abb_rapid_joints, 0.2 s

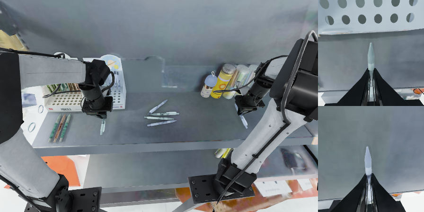R joints -35 108 70 -48 0 -34, 284 -451 30, 5 -4 -100, -3 -100 4, 9. L joints -17 100 63 -49 -1 -15, 300 159 46, 7 -1 -100, -4 -100 1, 9. Camera -84 -1 565, 62 -11 -77, -11 -99 5
T_ROB_R: MoveAbsJ [-35.1,108.3,70.0,-48.1,0.3,-33.6], vmax, fine, tool0;
T_ROB_R: g_MoveTo 9.3;
T_ROB_L: MoveAbsJ [-17.3,99.6,62.8,-49.2,-0.6,-14.7], vmax, fine, tool0;
T_ROB_L: g_MoveTo 9.3;

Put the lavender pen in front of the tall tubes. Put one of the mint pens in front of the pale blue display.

T_ROB_R: g_MoveTo 0.0;
T_ROB_L: MoveAbsJ [-17.1,100.0,62.8,-49.3,-0.2,-15.0], vmax, fine, tool0;
T_ROB_L: g_MoveTo 0.0;
